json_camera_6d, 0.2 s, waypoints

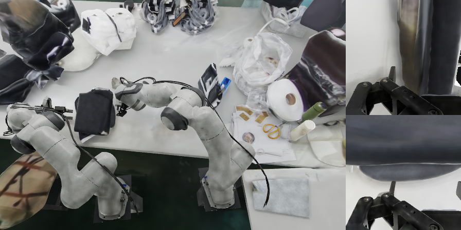R -385 -35 1281, -69 40 60, -6 -86 50, 87. L -697 -1 1281, 89 8 44, 42 -52 -75, 88. Camera 1159, -2 -49 -87
{"right": {"position": [-0.385, -0.035, 1.281], "rotation": [-0.722, -0.308, -0.619, -0.065, -0.861, 0.504], "gripper": 0.087}, "left": {"position": [-0.697, -0.001, 1.281], "rotation": [-0.167, -0.852, 0.496, 0.419, -0.517, -0.746], "gripper": 0.088}}

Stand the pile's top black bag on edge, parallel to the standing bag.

{"right": {"position": [-0.396, -0.030, 1.291], "rotation": [-0.725, -0.307, -0.617, -0.060, -0.863, 0.501], "gripper": 0.087}, "left": {"position": [-0.697, -0.001, 1.281], "rotation": [-0.168, -0.852, 0.496, 0.419, -0.517, -0.746], "gripper": 0.088}}
